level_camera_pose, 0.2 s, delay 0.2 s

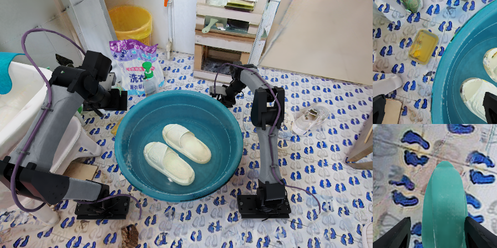R 179 794 680, -44 90 2, 0 -2 100, 50. L -261 557 469, -2 90 44, 100 1 3, 90. Camera 855, 1 82 57, 100 -1 0
R545698420456590502500498600050 L435639367498590544600501503090

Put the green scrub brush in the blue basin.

R543700422457590506501494600049
